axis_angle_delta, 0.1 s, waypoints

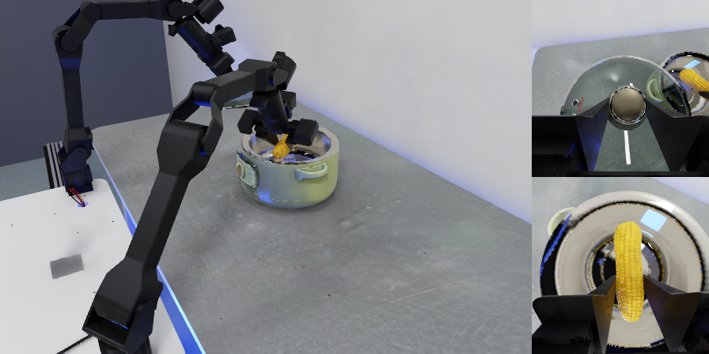R 472 36 136, 42 29 -86, 59 -81 1, 31. L 449 292 243, 62 -8 -78, -13 -99 1, 43. Camera -6 -771 586, 41 76 -50, 88 -47 0

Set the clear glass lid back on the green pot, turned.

right position: 0.0 0.0 -2.5; rotation: -0.60 0.80 -0.07 2.0; gripper: 0.0
left position: 0.0 0.0 0.0; rotation: 0.62 0.21 0.75 0.3; gripper: 0.0
